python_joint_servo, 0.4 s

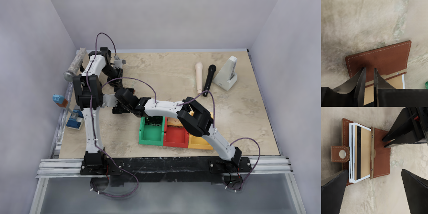R joints 61 135 105 -4 16 -42, 353 220 67, 61 57 -55, 74 -16 65, 81. L joints 0 140 121 -68 23 12, 450 251 23, 4 -40 -92, -23 -90 38, 9. Camera -176 25 933, 48 0 -88, -2 -100 0
right.servo_j([1.071, 2.363, 1.831, -0.066, 0.284, -0.733])
right.gripper.move(0.081)
left.servo_j([0.008, 2.448, 2.108, -1.194, 0.404, 0.208])
left.gripper.move(0.009)

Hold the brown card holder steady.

right.servo_j([1.071, 2.398, 1.799, 0.001, 0.293, -0.700])
right.gripper.move(0.080)
left.servo_j([0.017, 2.472, 2.091, -1.185, 0.428, 0.227])
